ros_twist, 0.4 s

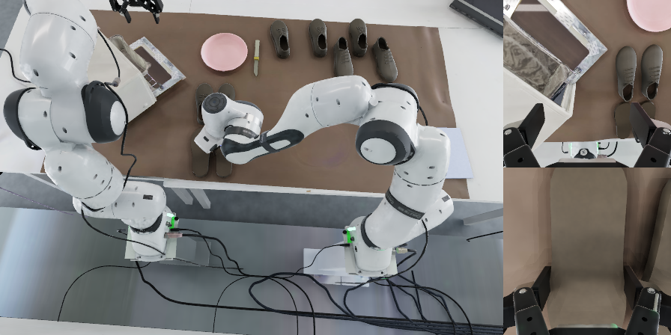R 255 153 12, -2 0 -100, -8 100 0, 71. L 555 409 332, -8 -3 -100, 0 -100 3, 88. Camera -180 20 1085, 33 2 -94, 6 -100 0

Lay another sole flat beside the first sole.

right_twist: {linear: {x: -0.001, y: 0.000, z: 0.001}, angular: {x: 0.00, y: 0.01, z: 0.00}}
right_gripper: {position: 0.032}
left_twist: {linear: {x: 0.000, y: 0.000, z: 0.000}, angular: {x: 0.00, y: 0.00, z: 0.00}}
left_gripper: {position: 0.088}
